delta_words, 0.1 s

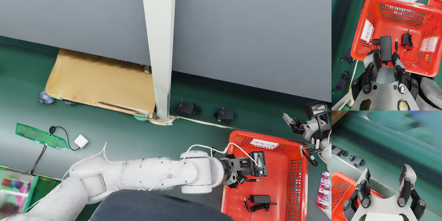R 444 828 219, -25 54 80, 95 0 30, 84. L 247 836 22, 71 71 4, 6 -1 -100, 30. Camera 1004, 0 97 26, 100 0 0

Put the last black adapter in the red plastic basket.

R right 0 tipaway 0 L right 64 down 8 near 16 tipaway 0 close 20
